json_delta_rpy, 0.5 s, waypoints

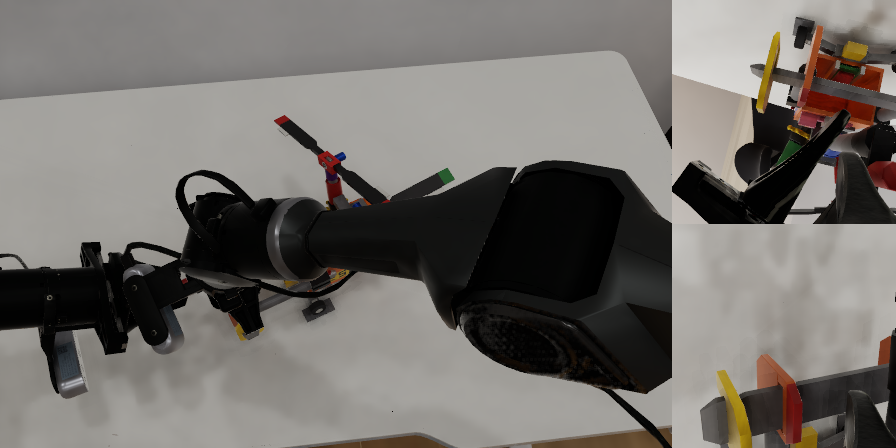R 330 114 107, 34 13 -93, 87 34 36, 22. L 311 172 123, 20 -86 -47, 91 35 -25, 23. Camera 19 24 718, 51 -6 -86, -11 -99 0

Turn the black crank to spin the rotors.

{"right": {"position": {"x": 4.3, "y": -0.8, "z": 0.2}, "rotation": {"roll": 0.0, "pitch": 0.3, "yaw": -0.5}, "grip": 0.23}, "left": {"position": {"x": 1.4, "y": -0.2, "z": -4.0}, "rotation": {"roll": 1.4, "pitch": -0.4, "yaw": -0.2}, "grip": 0.23}}
